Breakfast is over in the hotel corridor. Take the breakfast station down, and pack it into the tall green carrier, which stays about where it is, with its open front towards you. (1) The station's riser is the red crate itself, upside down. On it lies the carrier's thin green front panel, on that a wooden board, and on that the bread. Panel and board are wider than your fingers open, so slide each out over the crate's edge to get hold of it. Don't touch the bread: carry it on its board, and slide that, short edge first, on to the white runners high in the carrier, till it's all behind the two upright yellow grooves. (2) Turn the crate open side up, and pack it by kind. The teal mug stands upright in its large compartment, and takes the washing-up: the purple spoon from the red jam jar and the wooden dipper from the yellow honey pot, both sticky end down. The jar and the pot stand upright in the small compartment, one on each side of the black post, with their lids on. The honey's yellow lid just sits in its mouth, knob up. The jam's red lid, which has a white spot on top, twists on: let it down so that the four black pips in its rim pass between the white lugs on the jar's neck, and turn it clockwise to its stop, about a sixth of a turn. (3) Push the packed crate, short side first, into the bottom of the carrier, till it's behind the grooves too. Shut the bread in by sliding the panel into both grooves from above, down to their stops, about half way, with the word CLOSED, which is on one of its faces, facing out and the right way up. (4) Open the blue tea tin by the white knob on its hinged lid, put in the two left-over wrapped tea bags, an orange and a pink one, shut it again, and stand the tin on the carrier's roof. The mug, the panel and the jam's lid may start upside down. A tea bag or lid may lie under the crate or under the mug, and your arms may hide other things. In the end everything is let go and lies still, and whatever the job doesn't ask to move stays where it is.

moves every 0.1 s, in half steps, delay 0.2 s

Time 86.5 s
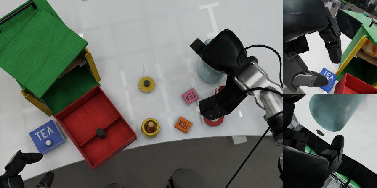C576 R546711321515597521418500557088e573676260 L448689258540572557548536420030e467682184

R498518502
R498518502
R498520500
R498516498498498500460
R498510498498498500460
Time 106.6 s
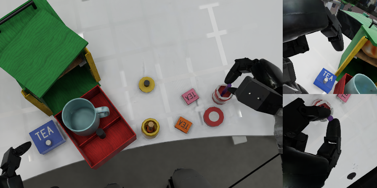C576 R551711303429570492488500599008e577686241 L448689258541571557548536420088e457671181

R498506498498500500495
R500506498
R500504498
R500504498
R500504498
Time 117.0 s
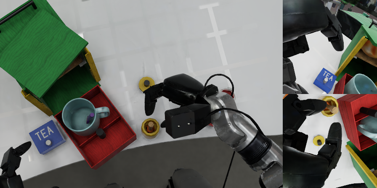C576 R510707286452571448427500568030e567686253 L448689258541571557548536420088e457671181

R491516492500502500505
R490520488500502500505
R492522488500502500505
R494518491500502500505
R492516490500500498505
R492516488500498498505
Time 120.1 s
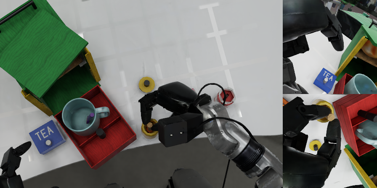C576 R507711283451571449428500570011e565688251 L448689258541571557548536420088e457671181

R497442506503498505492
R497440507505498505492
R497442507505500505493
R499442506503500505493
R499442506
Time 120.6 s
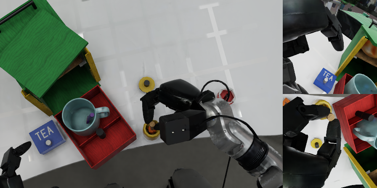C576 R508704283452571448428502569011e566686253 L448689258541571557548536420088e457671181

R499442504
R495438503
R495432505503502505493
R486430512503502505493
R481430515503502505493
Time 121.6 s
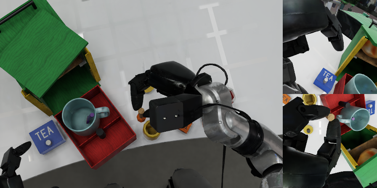C576 R501682286450570449429499570011e558679265 L448689258541571557548536420088e457671181

R436480525504508503493
R437482523504512501493
R437482521504514501493
R438480517504518501493
R437480512504520501493
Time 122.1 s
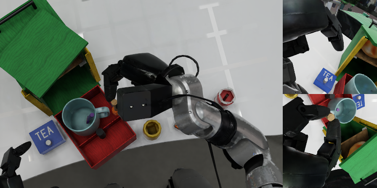C576 R487679290447569451432500573011e546675269 L448689258541571557548536420088e457671181

R437480510504524499493
R435480508505528497493
R436484504505532497493
R437486500505534497493
R449504500505534497493
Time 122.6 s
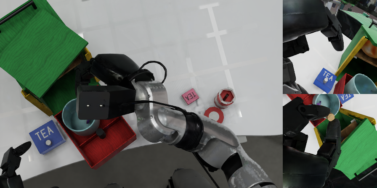C576 R472677290441569459444501583011e532671268 L448689258541571557548536420088e457671181

R460520505505532497493
R480540508506520499493
R492550509506510499493
R499528508510502502493e506518491 Le500500500
R491500502510498502493e502502500 Le500500500
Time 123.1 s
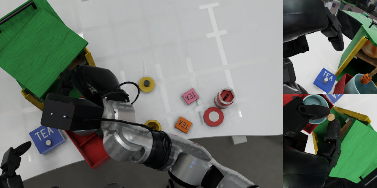C576 R463683288435570470462504592011e520671260 L448689258541571557548536420088e457671181

R488508498510494502493
R489508496506494503493e502504498 Le500500500
R491502496506494503493e504500503 Le500500500
R490512498506496503493
R491510496506496501493e504504501 Le500500500
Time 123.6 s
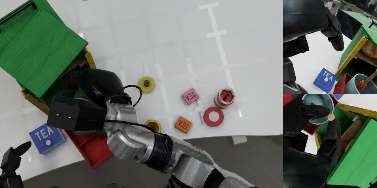C576 R464689289435571473464503593011e522674259 L448689258541571557548536420088e457671181

R489502496507494503493e504500503 Le500500500
R489488496507494503493e502492509 Le500500500
R490508498506496503493
R489506496506496503493e502502500 Le500500500
R489500496506494503493e501498504 Le500500500
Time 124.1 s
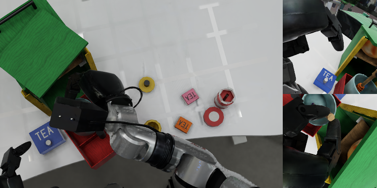C576 R464693289435572473464503593011e523676259 L448689258541571557548536420088e457671181

R489514496506494503493
R490510498506496503493e504502501 Le500500500
R488522498506496503493
R489508496506494503493e502500502 Le500500500
R488500498506496503493e503498505 Le500500500
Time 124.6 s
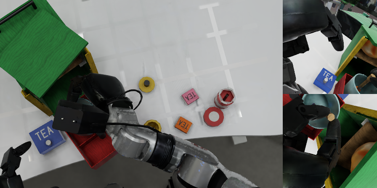C576 R464699289436572474464502593011e525677259 L448689258541571557548536420088e457671181

R489508496505496505493
R488506498505496505493e502498502 Le500500500
R490508498505496505493
R490508498504496503493
R488502498504496503520
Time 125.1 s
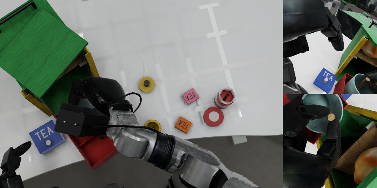C576 R464703289436572474464502593011e525678259 L448689258541571557548536420088e457671181

R490496498504496503520
R489488496503496505516
R489488496503496505510
R489488496503496505508
R489488496504496503507
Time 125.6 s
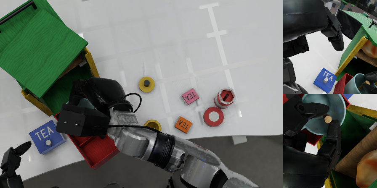C576 R464705289436572474464502593017e526678259 L448689258541571557548536420088e457671181

R491490496504496503507
R494492499502498502506
R496494499502498502506
R498494502502500500506
R498496500502500500505
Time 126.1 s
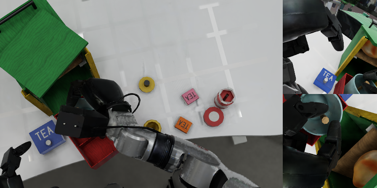C576 R463705289435572474463501593020e525678259 L448689258541571557548536420088e457671181

R498498500500500500505
R500500500500500500505
R500500500500500500505
R502500500500500500505
R502502500500500500505
R515488507500500500505
R528474512500500500505
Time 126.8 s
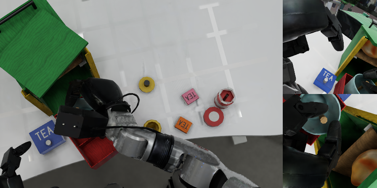C576 R463704289435571474462500593020e526678259 L448689258541571557548536420089e457671181

R556456517500498498506
R576448519501496494506
R602464519504492491515
R614484512505488487514
R620502511505488487521
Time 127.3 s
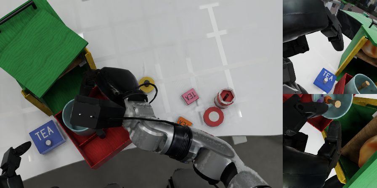C576 R474697293437574474461499592021e535678264 L448689258541571557548536420089e457671181

R620510509505488487518
R620514511504492491522
R622514513506494491518
R619514517507496495519
R622510523509500496515
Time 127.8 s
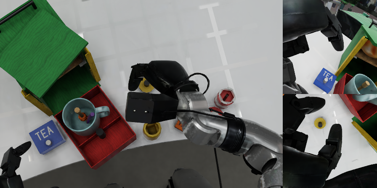C576 R502700296449582472455502589039e559677266 L448689258541571557548536420089e457671181

R621510525509502498514
R623510529509502498512
R624514532508504500510
R628518533508506500508
R628522533508510500506
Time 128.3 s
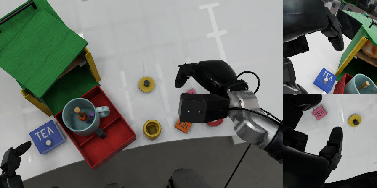C576 R529706298455585474453503588051e579674256 L448689258541571557548536420089e457671181

R630526533508510500506
R601534527508510501506
R575540520506510503505
R544524515504508501505
R531508510504506499505
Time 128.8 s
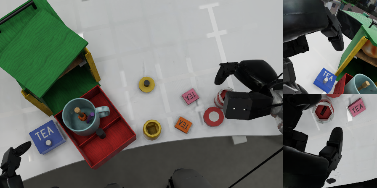C576 R551715301455586476456502590053e586671249 L448689258541571557548536420089e457671181

R521498506502506498505
R519496508502506498505
R519496508502506498505
R519496508502506498505
R515494507502506498505
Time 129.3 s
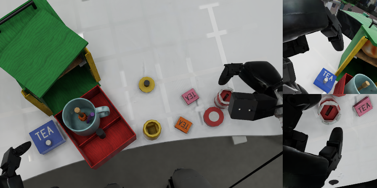C576 R554718302454586477457501590053e585672249 L448689258541571557548536420089e457671181

R509494506502504500505
R507496505502502500505
R504498503500500500505
R502500500500500500505
R500498500500500500505
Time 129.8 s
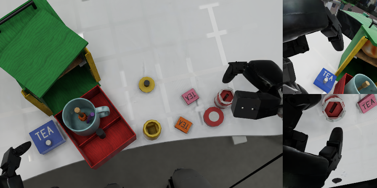C576 R556717302454586479459500591053e585672249 L448689258541571557548536420089e457671181

R500498500500500500505
R498500500500500500505
R498500500500500500505
R500500500500500500505
R494512497500500500505
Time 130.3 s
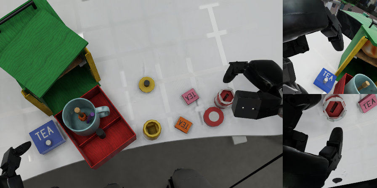C576 R556717302454587479459500591053e585672249 L448689258541571557548536420089e457671181

R491522496500502500505
R489526494500502500505
R489526492498500498505
R491524492498500498505
R491524492498500498505
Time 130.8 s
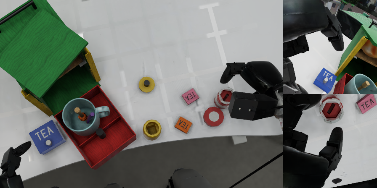C576 R554719302454586480460499591053e584674249 L448689258541571557548536420089e457671181

R493518495498500500505
R493518495498500500505
R491518494498500500505
R489516494500498500505
R493510495500498500460
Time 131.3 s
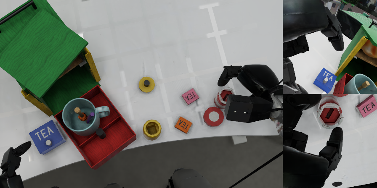C576 R553722302454587480460500592053e583675249 L448689258541571557548536420089e457671181

R497508495498498500460
R494506497498498500460
R497506495498498500462
R497506495498500500462
R495506495498500500462
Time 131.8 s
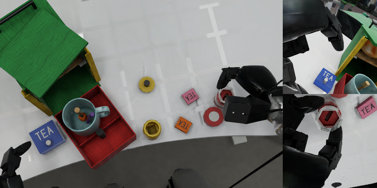C576 R553723301454587481460499592041e583676249 L448689258541571557548536420089e457671181

R497506495
R497506495
R497506495
R499506496
R499506496
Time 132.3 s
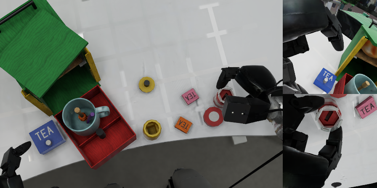C576 R553723302454587481460499592041e583676249 L448689258541571557548536420089e457671181

R499504496
R499504496
R499504496
R499504496
R499504496
R499504496
R499504496
R499504496
R504490501
R507474505
R496452501501498492490 L519498516501506494500
R484428501509498485490 L539494530502510488500
R448406494520488479490 L567488554503522474496
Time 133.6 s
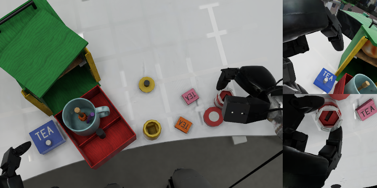C576 R553723301457587478459503591041e583675249 L448689258541571557548536420089e456672182

R423396487526476472490 L583488567501530464500
R407394484528466483490 L590488574500538455488
R406396482525460499490 L590492574499540451489
R407398484520460524490 L588496574500544447480
R407396488517460540490 L590496574500546445485
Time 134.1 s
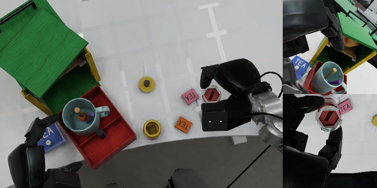C576 R539704298471594483445498583041e585669252 L462684272565557550539532413085e452679195

R404388492513464551490 L592494573503548443485e507526601
R405382494510468553490 L594492571503550443491e519520603
R423398496509480538490 L598492563502550445494
R442416497505488525490 L603492556504548446500
R469446500506496513490 L591496536504538460500
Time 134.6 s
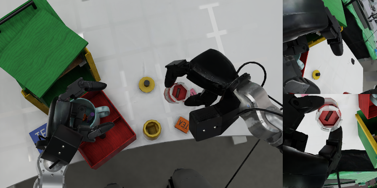C576 R519686296451585480429474566041e581670258 L480682289594523524519523404064e453686217

R485468501503498507490 L577496521504528470500
R497480504 L548496507505516487500
R499480504505500505490 L528490503505510493500
R499482504505500505490 L512488500504506499500
R497482504505500505490 L512486502504504499500
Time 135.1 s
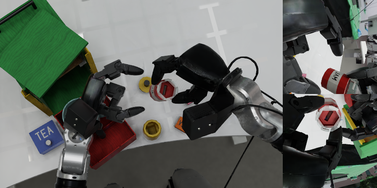C576 R514679295446581478429470563041e577670262 L494683296600498505505521402063e461689229

R499486504 L512486502504504499500
R500490502 L512486502504504499500
R500494502 L508488500
L504492499
L502496500
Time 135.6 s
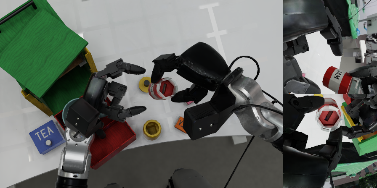C576 R513677296444581480429467563041e577670262 L495683296600498503504522402063e461689229

L502498500
hold
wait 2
L512502500
L522504500500502500500
L524504501
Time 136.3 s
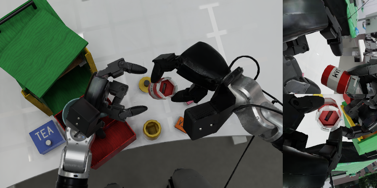C576 R513677296444581480430467563041e577670262 L496682296600498503503522403063e462689230

L522504502
L518504501
L518504501
L514504501
L516502499
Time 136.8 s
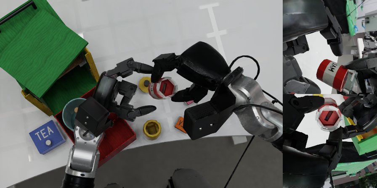C576 R513677296444581480430467563041e577670262 L500682296600496501502522403063e464689231

L516502499
L514500501
L510502500500500502460
L504502501500500502460
L502502500502500502460
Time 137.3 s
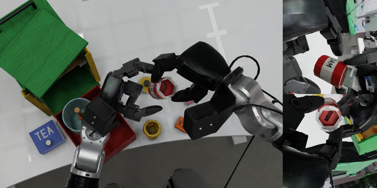C576 R513677296444581480430467563041e577670262 L503682296600496502502522402059e465690231

L502502500502500502463
L502502500502500502463
L502502500500500502463
hold
hold
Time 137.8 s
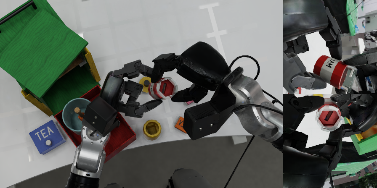C576 R513677296444581480429467563041e577670262 L503682296600497502503522403040e465690231

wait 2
R500500500500500500522
R500500500500500500522
R500500500500500500520
R500500498500500500513 L498496500
R500502498500500500510 L498496500
R500502498500500500508 L498496500
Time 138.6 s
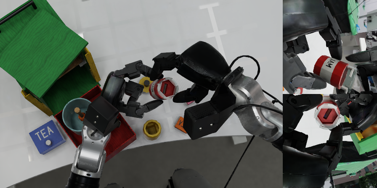C576 R513677296444581480430467563049e577669262 L504683296600498502502521402040e465690231

R500502498500500500507 L498496500
R500502498498500500506 L498496500
R500502500498500500505
R511486504500500500505
R521470506500500500505
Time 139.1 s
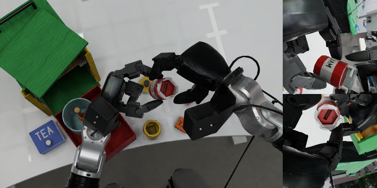C576 R513677296444581480430466563053e577669262 L504682296600498502502522402040e465690231

R525462509500498500505
R521462508500498502505
R513476505500498502505
R507488503500500500505
R502494502500500500505
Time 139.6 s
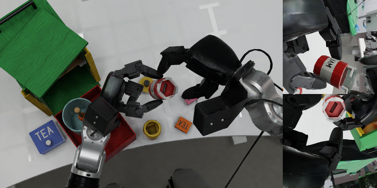C576 R517672297444581480429467563053e579667262 L504682296600497502502522402040e465690231

R500498502500500500505
R502498502500500500505
R502498502500500500505
R500498502500500500505
R500498500500500500505
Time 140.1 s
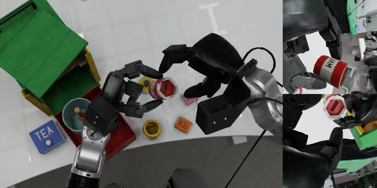C576 R518671297444581480429467562053e579666262 L504682296600497502502522402040e465690231

R500500500500500500505
R500500500498500500505
R500500500500500500505
R523514498504498501505 L499502518500494500490
R545528496508494501505 L497506536500486500490
R579530493525488486508 L497510548500480500490
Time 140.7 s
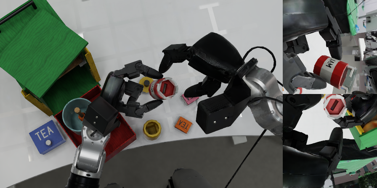C576 R518671297445581480429467562053e580666261 L504682296600497502503522402040e465690231

R596520488541482469508 L495510550500478500490
R590548485540490453509 L496506534500486502490
R572578483532500447508 L497506516500492502490
R552606485520508449507 L499502504
R541616487513510454507
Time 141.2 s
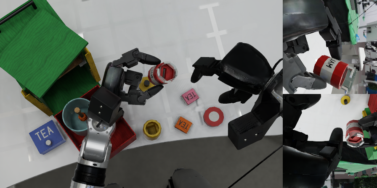C576 R536680295462592492420472553056e589663250 L503683304599496513514522403040e468689235

R533628488506512460506
R527636485500512465506
R523638488499508471505
R520640490499508475505
R516620489497504481505
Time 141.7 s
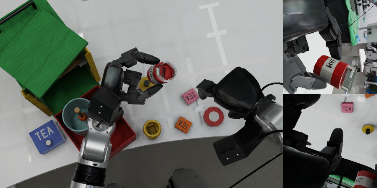C576 R543704292490600500419492558058e590667245 L503683304599497514515522404040e468689235

R510598488498500487505
R506556489499498494505
R502528490499496496505
R498510491498496498505
R498508489498498500505e497508493
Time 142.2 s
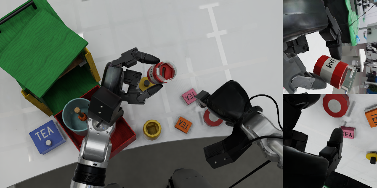C576 R546723292500600500421500561058e585675244 L503683304599497514515522404040e468689235

R496508489498498500505e498508491
R498504491498498500505
R499502496500498498505
R499502496500498500505
R498514498500500500505
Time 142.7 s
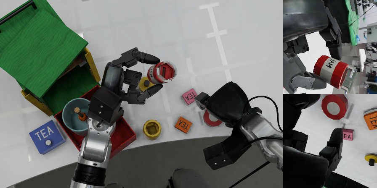C576 R546724291500600500420500560058e585676244 L503683304599497514515522404040e468689235

R499524496498500500505
R501530496498500500505
R500526498498500500505
R498522500500500500505
R500520500500500500505
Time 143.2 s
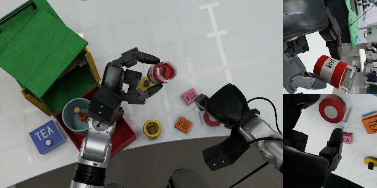C576 R546727291501600500420501560058e584677244 L503683304599497514515522404040e468689235

R500516498500500500505
R498516498498500500505
R496516497500500500505
R498516498500498500505
R500510498500498500460
